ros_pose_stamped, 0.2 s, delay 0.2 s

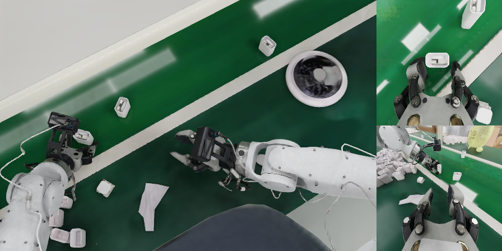R 404 -123 141, 69 68 -22, 70 -71 0, 35. L 576 74 12, 50 -50 -71, -71 -70 0, 59. Camera 176 -19 1035, 27 -16 -95, -51 -86 0
right_pose: {position: {x: 0.4038, y: -0.1227, z: 0.1409}, orientation: {x: -0.724, y: -0.297, z: -0.576, w: 0.236}}
right_gripper: {position: 0.0350}
left_pose: {position: {x: 0.5758, y: 0.0736, z: 0.0122}, orientation: {x: 0.853, y: -0.356, z: 0.353, w: 0.146}}
left_gripper: {position: 0.0591}

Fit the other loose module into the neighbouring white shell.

right_pose: {position: {x: 0.4049, y: -0.0849, z: 0.1282}, orientation: {x: -0.763, y: -0.285, z: -0.541, w: 0.210}}
right_gripper: {position: 0.0399}
left_pose: {position: {x: 0.5511, y: 0.1001, z: 0.0550}, orientation: {x: 0.851, y: -0.369, z: 0.345, w: 0.145}}
left_gripper: {position: 0.0625}
